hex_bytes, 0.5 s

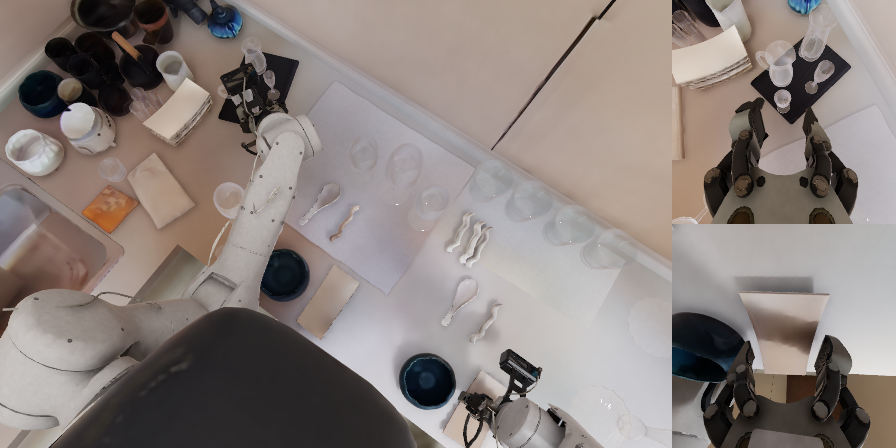R 297 942 -141, -3 100 2, 82 4 -58, 89. L -175 852 497, -38 64 67, 87 0 50, 49. Camera 955, 0 97 26, 100 0 0

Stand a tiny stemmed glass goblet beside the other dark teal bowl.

7FD7E45378007FD8014097B47F39F78048017FC999
